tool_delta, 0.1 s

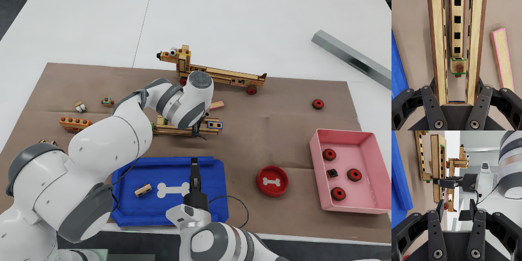R 11 764 322, -3 18 98, 0 -98 18, 49. L 16 884 550, -3 99 15, 6 -15 99, 64. Camera 975, 2 86 51, 100 -2 0

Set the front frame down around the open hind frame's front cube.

R500500500500500500501 L501505516500500501460
